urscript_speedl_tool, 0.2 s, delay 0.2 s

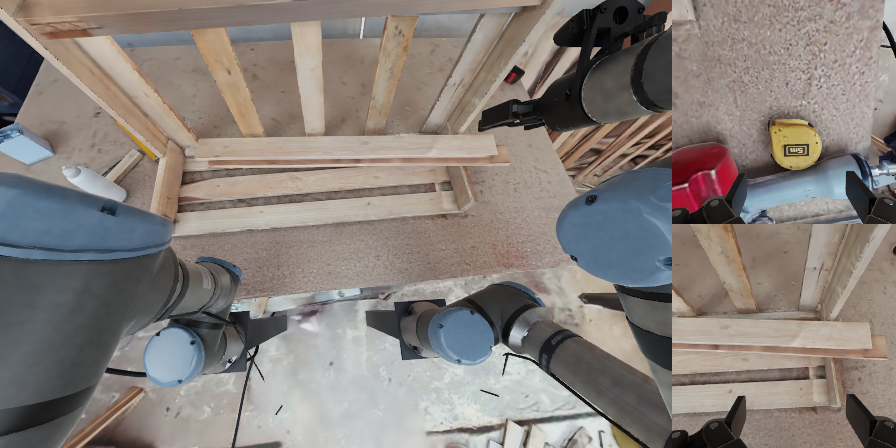R 325 343 326, -3 87 49, 100 0 6, 88. L -668 655 109, -21 98 -1, 3 0 -100, 87. Camera 761, 3 94 34, 100 -3 0

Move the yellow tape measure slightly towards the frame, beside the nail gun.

speedl(in_tool([0.000, 0.000, 0.000, 0.00, 0.00, 0.00]), a=5) # right
rq_move(0) # right
speedl(in_tool([0.005, 0.016, 0.126, 0.00, 0.00, 0.00]), a=5) # left
rq_move(1) # left
